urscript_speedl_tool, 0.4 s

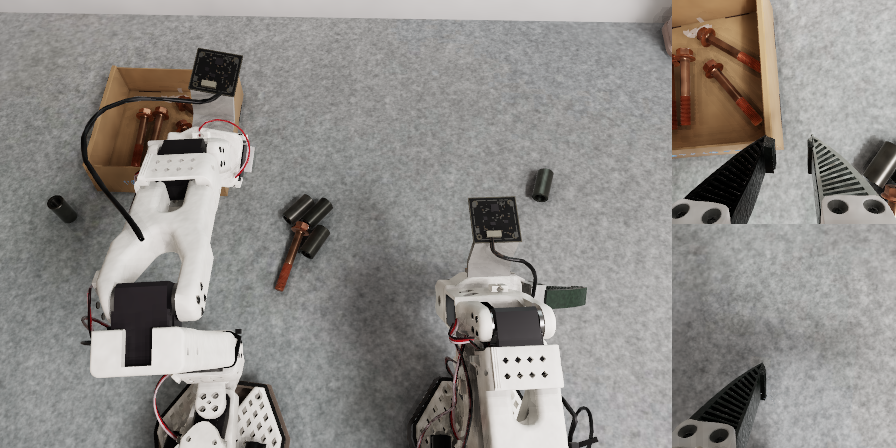R 124 521 182, -2 88 48, 100 2 1, 111. L -114 475 309, -3 83 56, 98 12 -13, 20. Camera 566, -1 90 44, 100 2 0

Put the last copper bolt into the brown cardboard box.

speedl(in_tool([0.000, 0.000, 0.000, 0.00, 0.00, 0.00]), a=5) # right
rq_move(0) # right
speedl(in_tool([-0.159, 0.136, -0.056, -0.35, 0.05, 0.16]), a=5) # left
rq_move(207) # left
